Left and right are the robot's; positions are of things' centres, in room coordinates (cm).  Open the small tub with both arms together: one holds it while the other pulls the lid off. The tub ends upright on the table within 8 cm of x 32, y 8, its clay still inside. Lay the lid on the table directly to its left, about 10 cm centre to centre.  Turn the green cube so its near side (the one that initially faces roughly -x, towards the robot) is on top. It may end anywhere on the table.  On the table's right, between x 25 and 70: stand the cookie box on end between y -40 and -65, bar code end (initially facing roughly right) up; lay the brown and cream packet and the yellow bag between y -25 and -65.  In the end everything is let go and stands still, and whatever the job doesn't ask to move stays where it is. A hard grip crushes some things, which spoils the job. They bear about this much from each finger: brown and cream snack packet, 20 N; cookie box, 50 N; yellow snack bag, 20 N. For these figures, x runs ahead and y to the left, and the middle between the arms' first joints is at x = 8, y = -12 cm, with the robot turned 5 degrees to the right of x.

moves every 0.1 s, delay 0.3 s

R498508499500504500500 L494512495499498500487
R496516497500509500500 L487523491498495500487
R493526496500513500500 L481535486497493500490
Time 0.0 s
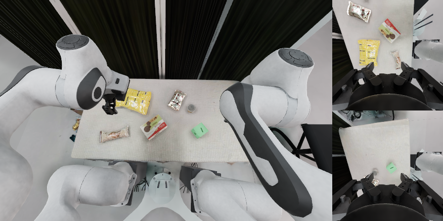C569 R572638300500600501488501401085e559554181 L448640311498600498487498401085e435554195

R491533495500516501500 L476544483496491499500
R490536494500517501500 L474547482496490500500
R493528496501513501500 L479536487497492500500
R494528496501514501500 L479536487497492501500
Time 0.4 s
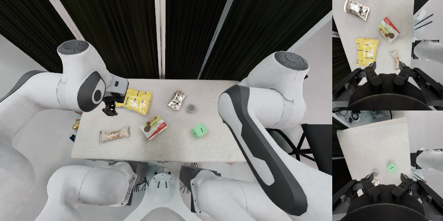C569 R571642299500600501479501402085e559554182 L445647308499600495491495401072e435554195

R494528496501515501500 L478537488497492501500
R493532495501517501500 L474542486496491501500
R494527496500514501500 L478535488497492501500
R494528496500514501500 L478537487496492502500
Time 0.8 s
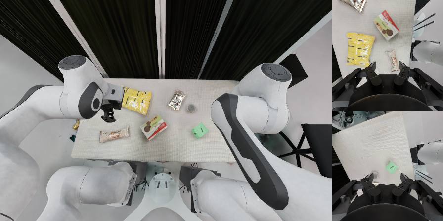C569 R569649298499600501467501406085e558554182 L440656304501600492498492400072e436553196

R494529496501515501500 L477539486496492502500
R493532496501517501500 L474543484496491502500
R494527496500514500500 L479536487496493501500
R494528495500514500500 L478537486496492501500
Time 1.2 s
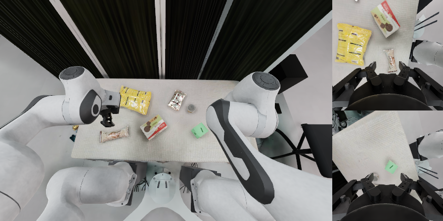C569 R567656297499600501455501411085e557553184 L434666300502599489505489401072e437552199

R494529496501516500500 L477539486496492501500
R493533495501517501500 L474543484495491502500
R495527495500513501500 L479535486496493502500
R494533494500516501500 L481533487495494501500
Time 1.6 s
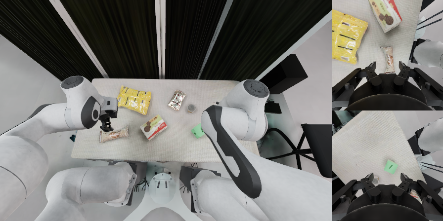C569 R565664296499600502444501417085e556552186 L429676297504599487512487402072e438550205

R493538494500521501500 L481532488496494501500
R492544493500524501500 L484525491497495501500
R492544492500523500500 L488519492497497502500
R495534494499518500500 L492512494498498502500
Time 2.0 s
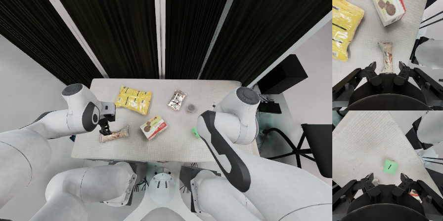C569 R562672295498600503432501427085e555551191 L424684293505599484518484403072e437548212

R497529496499512500500 L494507496
R498525498500508501500 L494505497
R498523499500506501500 L494505497
R499519498500505500500 L495505497
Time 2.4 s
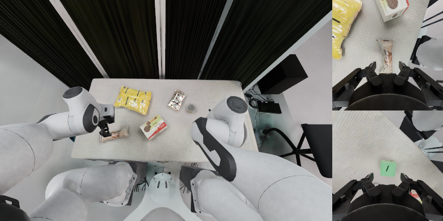C569 R560682293498600502420500440085e555549198 L423688292505598483520482404072e437547217

R499517498500504500500 L497504497
R499516499500503500500 L499503498
R499515499
R499515498
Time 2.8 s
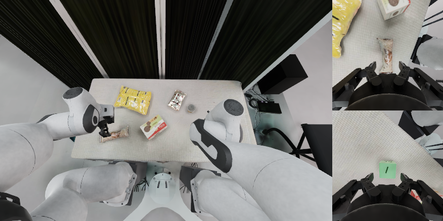C569 R560686293498600503418500442085e555547204 L421689292504598482521482404072e437547218

R500515498
R500514498
R500511498
R500508498
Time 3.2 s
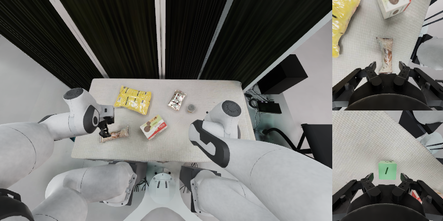C569 R559689293498600503418500442085e556547209 L421689291504598482521482404072e437547218

R500506498
R500504499
R500504498
R501503498
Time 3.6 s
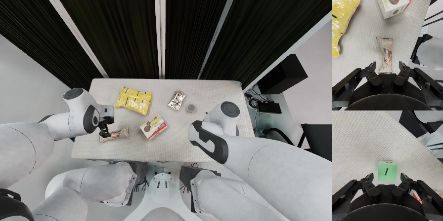C569 R559691293498600503418500443085e556546211 L421689291504598482521482404072e437547218

R501502499
hold
Re495501499
Re495501498
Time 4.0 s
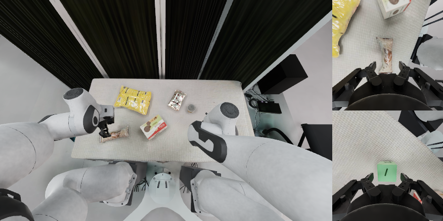C569 R559692293498600503417500444085e556546212 L421689291504598482521482404072e437547218

hold
hold
R501498501
R500498501
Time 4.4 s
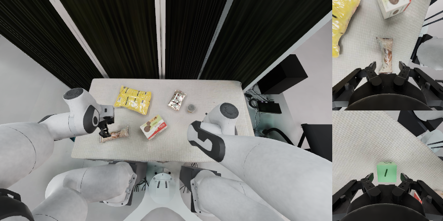C569 R559693292498600503416500445085e555546213 L421689291504598482521482404072e437547218

R500498501
R500498501
R500498501
hold
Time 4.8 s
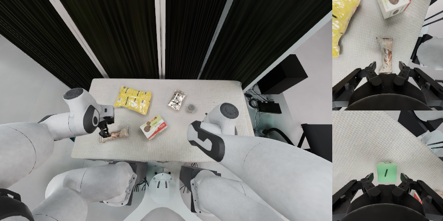C569 R559693292498600503417500445085e555546213 L421689291504598482521482404072e437547218

hold
hold
hold
hold
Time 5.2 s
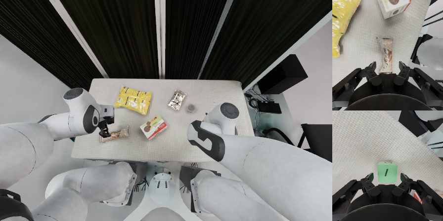C569 R560692293498600503417500444085e555546213 L421689292504598482521482404072e437547218

hold
R499503499 L500513497500501500500
R499506499 L500527494
R499509499500499500500 L501540491499502500500
R499513500 L501550489
R500515500 L500549490497502499500
R500517501500499500500 L500546492497502499500
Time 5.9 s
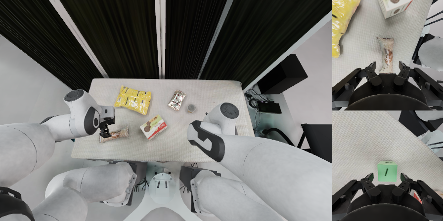C569 R559692293498600503417500444085e555546213 L421693291503599485521484404072e436546222

R500518501 L499538497498502499500
R500519501 L498532501500502500500
R499523502 L497523510503501500500
R499527502 L496516517506501501500
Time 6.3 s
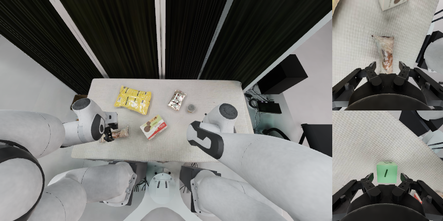C569 R559695293498600503418500443085e556546217 L422704288503599484521484403072e434546236

R499523502 L496511516505501500500
R499523502 L495509516504501500500
R499521503 L495508516504501501500
R499520504 L495507516504501501500
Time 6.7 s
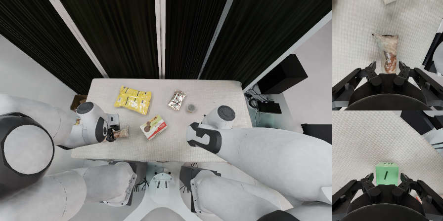C569 R559700292498600503418500443085e557546224 L421709291502599490520489403072e433547245

R498517504 L496507514503501501500
R498513504 L496507512503501501500
R497510504 L496508512503501501500
R497507504 L496508513503501500500
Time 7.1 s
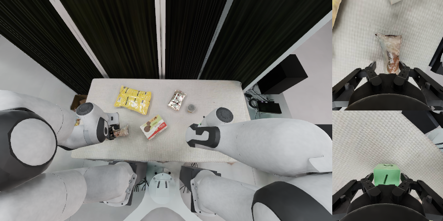C569 R560704292498600503418500443085e559547231 L420709295501600495520495402072e433548248

R497506503 L497508513503501500500
R497505503 L498508511
R497505503 L497508507
R497505502 L496507505
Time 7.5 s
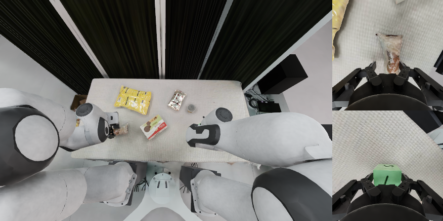C569 R560705293498600502418500442085e560547234 L420709297501600499521499402072e433548249

R498504501 L495507503
R499502501 L496507503
L496507503
L497506503
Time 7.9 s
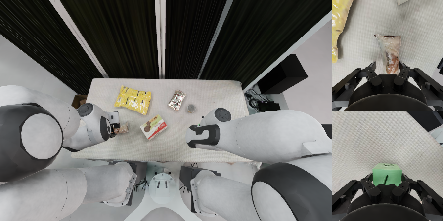C569 R559706293498600503418500443085e560548236 L420709299500600501520500402072e434549251

L498505502
L499503501
hold
hold
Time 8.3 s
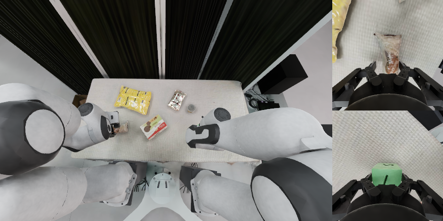C569 R559707293498600503418500443085e560548237 L419711299500600500520500402072e433549253

hold
L500498500
L500498500
L500498500
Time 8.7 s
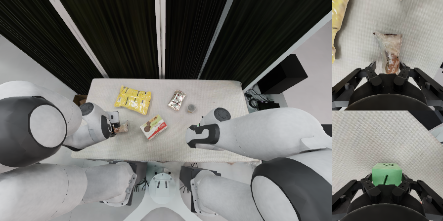C569 R559706294498600503418500443085e560548237 L419711299500600499520499402072e433550255

L500498500
L500498500
L500498500
L500498500
R501499499500499500460 L500498500500500500476
R501500498500499500460 L500498500500500500476
R501500498500499500460 L500498499500500500480
R501500498499499500460 L501499499500500500488
R500500498499499500460 L501500498
R500501498499499500460 L501500497
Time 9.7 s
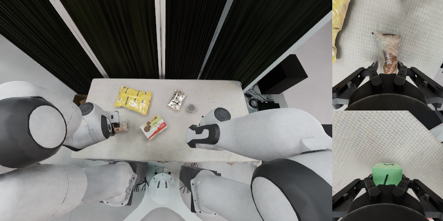C569 R559706294498600503418500443065e560548237 L419711300500600500520500402051e433550255

R500501498499499500460 L501500497
R500500498 L501500498
L501500498
hold
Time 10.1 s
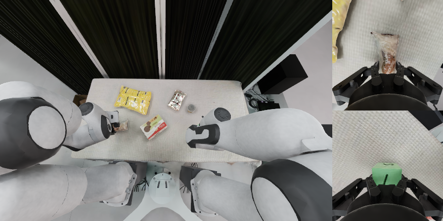C569 R559706294498600503418500443066e560548237 L419711300500600500520500402048e433550254

hold
hold
L502493502
L501486503
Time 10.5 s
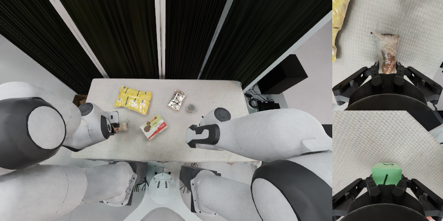C569 R559706293498600502418500442066e560548236 L419711299500600500520500402048e433549254

L501477505
L501470507
R501490501 L503458512
R502480503 L505449515
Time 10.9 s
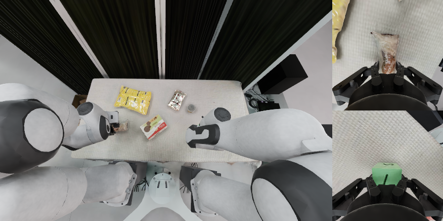C569 R559706293498600502418500442066e560548236 L419709299500600499518499402048e433548249

R507471505 L507447518
R511464508 L509448519
R507471508 L509464514
R503481507 L507479509
